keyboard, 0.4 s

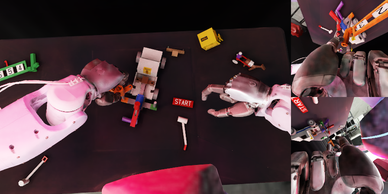R 186 738 132, -69 69 -19, 40 15 -90, 30, tips -52 -69 199, -48 -107 199, -28 -75 101, -8 -76 93, 11 -84 84. L -76 727 175, 17 99 -2, 25 -3 97, 18, tips -46 82 193, -45 109 192, -28 79 97, -7 80 91, 12 87 82. Camera 946, 0 98 20, 100 0 0

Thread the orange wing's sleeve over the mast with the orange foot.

R> z2 L> a1 f3 e1 x18
